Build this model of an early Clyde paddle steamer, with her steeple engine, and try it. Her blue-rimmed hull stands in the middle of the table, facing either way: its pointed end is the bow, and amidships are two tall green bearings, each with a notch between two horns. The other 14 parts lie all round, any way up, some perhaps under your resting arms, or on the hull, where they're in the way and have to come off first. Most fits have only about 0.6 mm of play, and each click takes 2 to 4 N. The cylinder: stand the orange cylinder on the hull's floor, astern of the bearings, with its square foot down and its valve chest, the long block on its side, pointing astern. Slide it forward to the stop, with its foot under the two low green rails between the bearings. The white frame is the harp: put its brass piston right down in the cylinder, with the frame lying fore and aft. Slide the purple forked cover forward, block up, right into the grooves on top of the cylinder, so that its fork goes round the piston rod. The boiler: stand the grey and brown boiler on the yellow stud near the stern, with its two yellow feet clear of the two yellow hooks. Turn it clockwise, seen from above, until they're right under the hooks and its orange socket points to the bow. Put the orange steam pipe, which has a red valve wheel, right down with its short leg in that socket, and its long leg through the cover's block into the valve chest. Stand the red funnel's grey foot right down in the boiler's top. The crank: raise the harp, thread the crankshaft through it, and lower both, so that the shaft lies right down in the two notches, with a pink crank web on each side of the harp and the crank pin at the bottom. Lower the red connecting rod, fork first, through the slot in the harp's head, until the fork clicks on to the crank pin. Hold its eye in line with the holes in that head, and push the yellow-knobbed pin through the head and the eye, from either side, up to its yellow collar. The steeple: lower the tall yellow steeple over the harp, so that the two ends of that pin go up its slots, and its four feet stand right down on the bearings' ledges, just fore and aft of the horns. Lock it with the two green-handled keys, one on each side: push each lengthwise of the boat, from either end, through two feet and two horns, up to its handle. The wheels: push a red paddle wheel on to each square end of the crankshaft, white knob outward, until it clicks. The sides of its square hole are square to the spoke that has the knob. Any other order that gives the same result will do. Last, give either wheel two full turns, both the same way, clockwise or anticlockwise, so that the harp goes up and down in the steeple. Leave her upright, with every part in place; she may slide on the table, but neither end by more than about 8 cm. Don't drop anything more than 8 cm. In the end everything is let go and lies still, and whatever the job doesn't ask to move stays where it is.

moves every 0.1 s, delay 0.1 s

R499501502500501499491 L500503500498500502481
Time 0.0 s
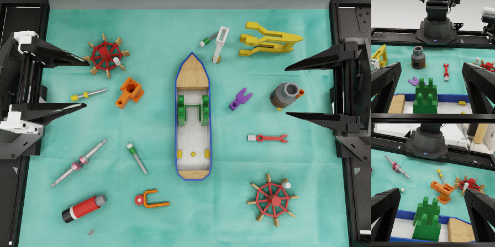C579 R541601282400506501500482598064 L459595283600502500500497400064

R498502503500501498491 L500506500497500503481
R496504508499503494495 L499513501493499507489
R494506513499505491500 L498519501489499510500
R490505520498507488500 L498525501486498514500
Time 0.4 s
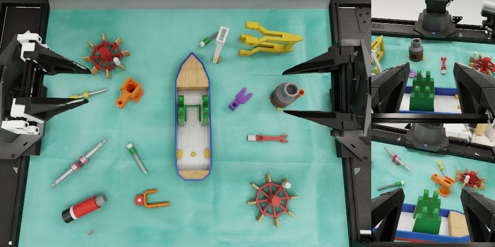C579 R541604283401512502500483598056 L458599283600508501501490400045

R488505524498509486500 L498527501485498515500
R487506527497510484500 L498528501486496516500
R487507528497510483500 L498527502486495516500
R488507528496510483500 L498525503487493516500
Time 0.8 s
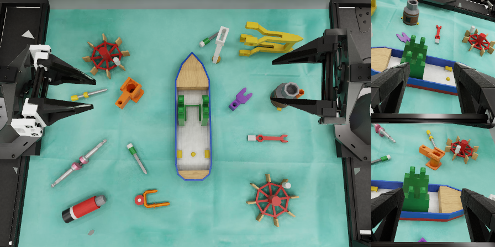C579 R537609290406532510506484599056 L457610283596527500508473404045

R488507528495509483500 L499523504488491516500
R488507528495509482500 L500522504490490516500
R488506528494509482500 L500522503493490516500
R487505528494509483500 L500522501497491516500
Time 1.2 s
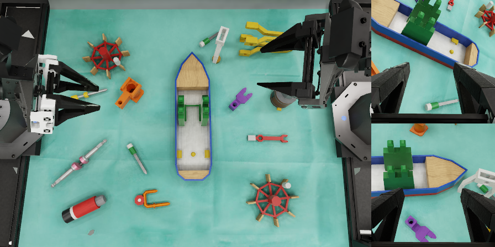C579 R533616300421558518513488598056 L455622285586550505530457415045

R487505528494509483500 L500523501498491516500
R487505528494508483500 L500523502499490516500
R488506528494508483500 L500523502499488515500
R488506529493508483500 L499525502501487515500
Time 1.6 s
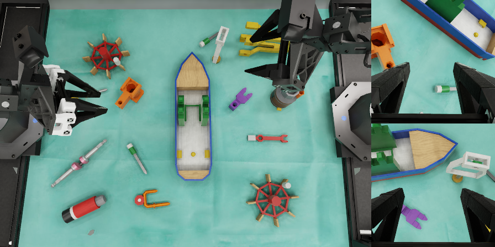C579 R529622309439577519520492598056 L454632286572568514551461424045

R488505529493508483500 L499526502504487515500
R487504529493507484500 L500525502507487513500
R488505529492507484500 L500525503510486512500
R489503526493507486500 L501523503513488509500
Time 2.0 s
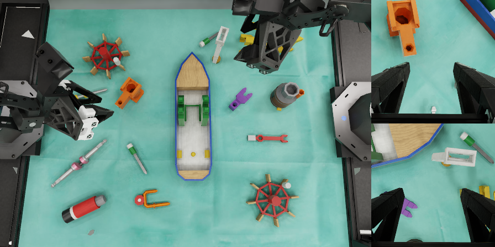C579 R526627317459590516526495596056 L453642286556578527569473433045

R490500522494506489500 L501520503513491507500
R492497518496505492500 L501515502512493505500
R494494514498503496500 L502511502511495503500
R496491510499502499500 L503507502510497501500
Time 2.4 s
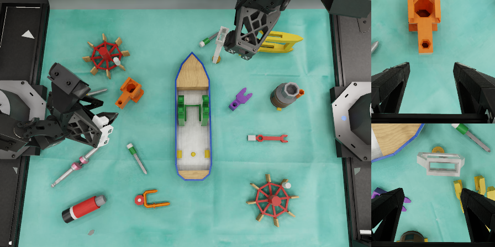C579 R523632324476597510531498595056 L452652287543578546580490441045

R496490508 L503505501509498500500
R497489507500502501500 L502504501507498500500
R497490507 L502503500507498500500
R497489506 L503501501505499499500
